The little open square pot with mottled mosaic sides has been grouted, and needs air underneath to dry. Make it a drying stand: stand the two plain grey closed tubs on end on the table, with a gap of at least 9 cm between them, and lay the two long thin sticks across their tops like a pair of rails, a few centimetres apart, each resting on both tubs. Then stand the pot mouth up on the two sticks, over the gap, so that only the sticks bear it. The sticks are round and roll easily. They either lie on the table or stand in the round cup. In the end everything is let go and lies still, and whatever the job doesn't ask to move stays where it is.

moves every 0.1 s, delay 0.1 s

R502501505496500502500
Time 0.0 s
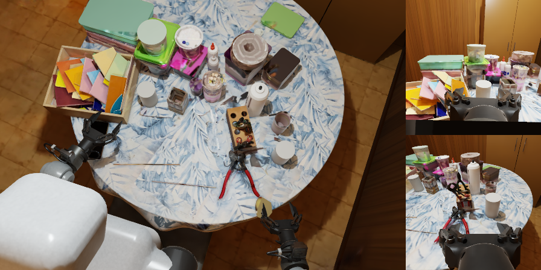C573 R567803283491559581600504508090e499782175 L421802361546528584588499452089e349781217

R504501509491500504500
R505500512490498503500e543478487
R505499513491498502500e553453469
R504504509490498502500
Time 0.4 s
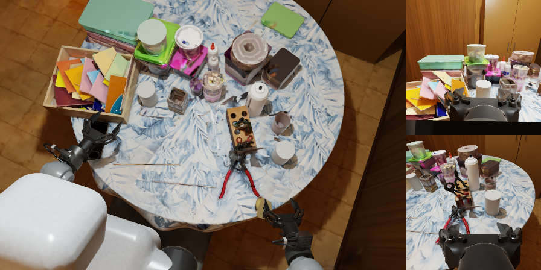C573 R569803287489565575599510506090e508779174 L421802361546528584588499452089e349781217

R501509505488496502500e569407467
R502511505487496502500
R503509508487497502500
R507508517486497502500e569421526
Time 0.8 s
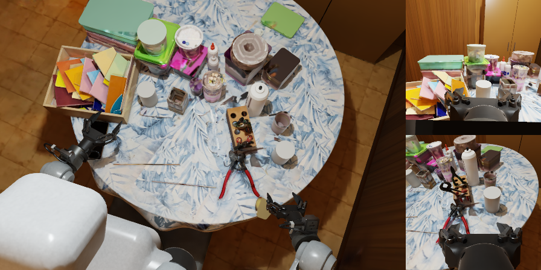C573 R571804292485574566599515505090e536745164 L421802361546528584588499452089e349781217

R510511523484495503500
R511514529485493501500
R514515533487494499500e551455564
R515518538492494497500
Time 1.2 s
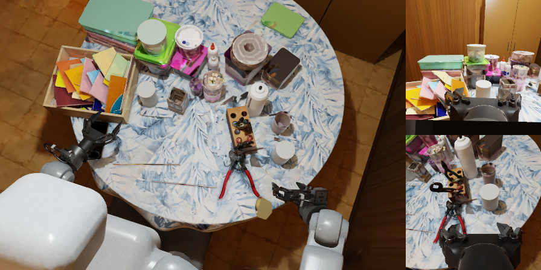C573 R576806302480584551598519506090e559720179 L421802361546528584588499452089e349781217

R515522541497492495500
R515520538504492492500
R513518534509493490500
R508517519508495492500
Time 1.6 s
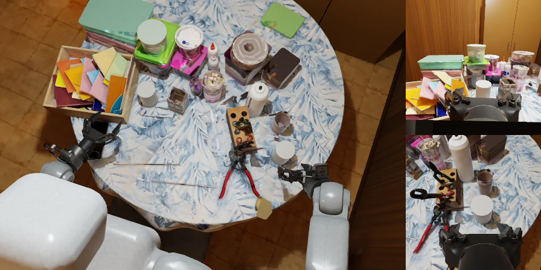C573 R583813319484585551598509516090e570715197 L421802361546528584588499452089e349781217

R504513510506496494500
R503507504503498497500
R501504500
hold
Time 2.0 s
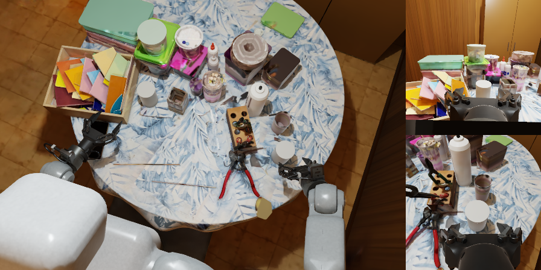C573 R585816323487581557598501521090e571715200 L421802361546528584588499452089e349781217

hold
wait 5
R498508505
R497515510
R495524515
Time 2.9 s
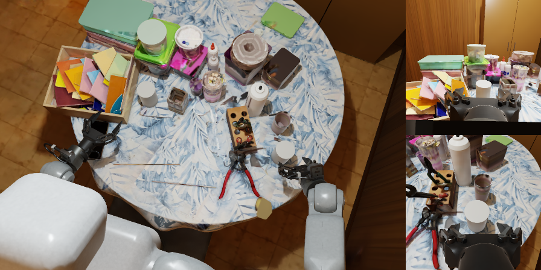C573 R585818324487581557598501521090e571715201 L421802361546528584588499452089e349781217

R495529519
R494530518
R495528517
R496522513
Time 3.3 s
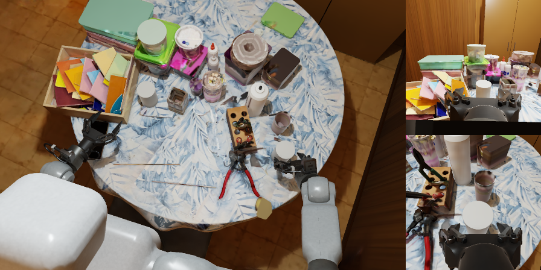C573 R583829332487581557598501521090e574717213 L421802361546528584588499452089e349781217

R497517510
R498510507
R499506504
R500503502500501500460
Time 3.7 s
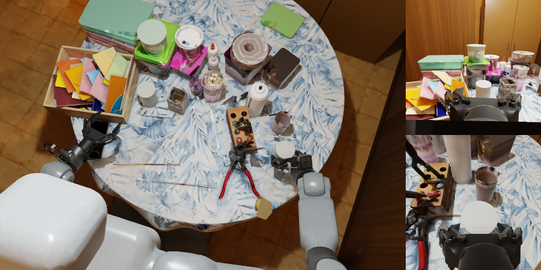C573 R582835335487582556598501521090e575718219 L421802361546528584588499452089e349781217

R501501501500501500460
R500500500500500500460
R500500500500500500460
R500500500500500500460
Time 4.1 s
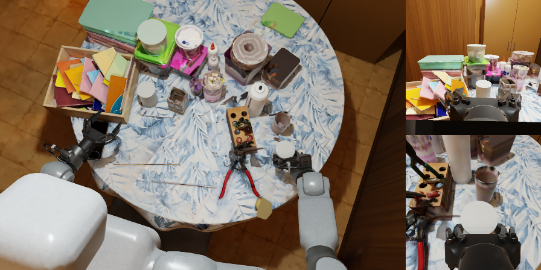C573 R582835336487582556598501521071e575718220 L421802361546528584588499452089e349781217

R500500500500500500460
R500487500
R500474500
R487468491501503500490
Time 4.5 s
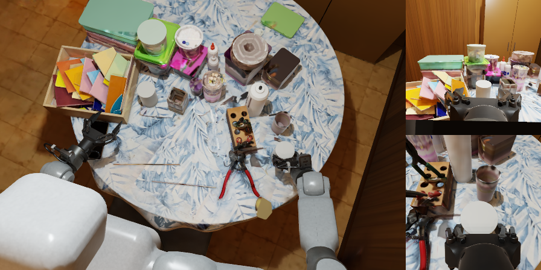C573 R581833335487582555598501521071e575718218 L421802361546528584588499452089e349781217

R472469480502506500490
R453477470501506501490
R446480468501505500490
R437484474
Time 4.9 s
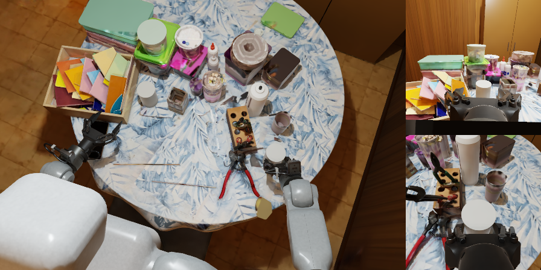C573 R572825328491582556599500515070e572716205 L421802361546528584588499452089e349781217

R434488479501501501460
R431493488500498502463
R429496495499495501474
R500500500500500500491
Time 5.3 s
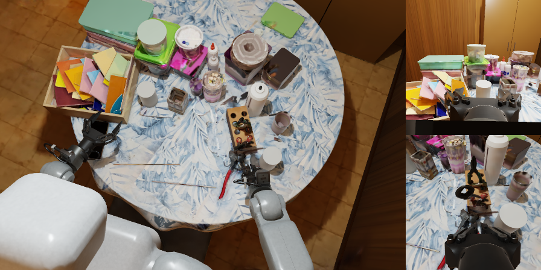C573 R544820319492582557599500513005e569714197 L421802361546528584588499452089e349781217

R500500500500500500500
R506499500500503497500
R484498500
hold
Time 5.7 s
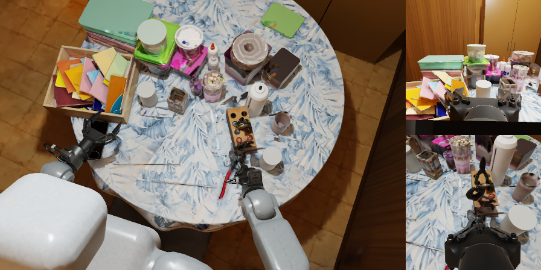C573 R541819319492582557599500514000e570714198 L421802361546528584588499452089e349781217

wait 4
R510496498501503500540
R521492496501507499540
R537489495502512499540
R545488495503514499540
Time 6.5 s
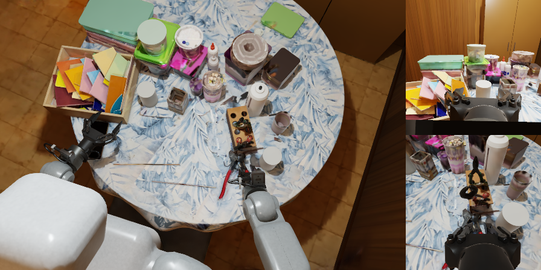C573 R546818318496582558600499508034e569714195 L421802361546528584588499452089e349781217

R548491496504514500540
R545493496504513501536
R536497497503510501521
R527498498502507500509
